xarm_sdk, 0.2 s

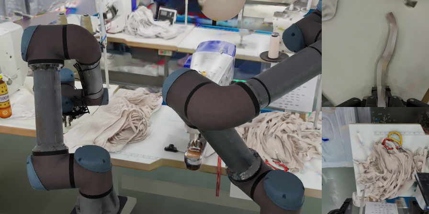R 375 -371 429, 48 -1 -88, 1 100 -1, 88. L 510 672 21, 27 21 -94, 64 -77 1, 15. Camera -1000 -196 945, 86 23 -45, 26 -97 0
right.set_servo_cartesian([374.8, -371.0, 428.8, -179.3, 28.7, 179.9])
right.set_gripper_position(850)
left.set_servo_cartesian([510.1, 672.4, 20.8, 179.5, -20.1, 39.6])
left.set_gripper_position(143)

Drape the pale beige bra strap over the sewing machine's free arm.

left.set_servo_cartesian([509.9, 672.8, 24.8, 179.5, -20.0, 39.6])
left.set_gripper_position(2)
